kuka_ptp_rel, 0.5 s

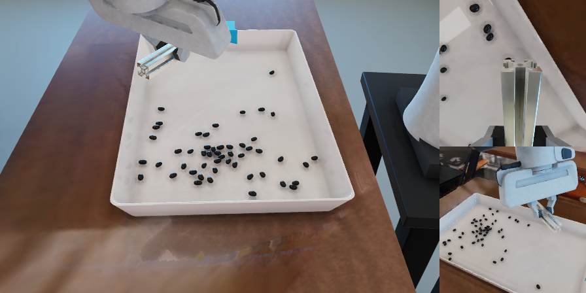R joints 6 13 -10 -147 -34 146 12, 395 -60 78, -18 -34 -92, 87 -50 1, 20. Camera 291 523 398, 5 -76 -65, -100 -7 1

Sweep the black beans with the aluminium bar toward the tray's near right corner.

PTP_REL {A1 -0.34, A2 0.00, A3 0.36, A4 0.02, A5 0.17, A6 -0.11, A7 0.03}
GRIP(0.0)
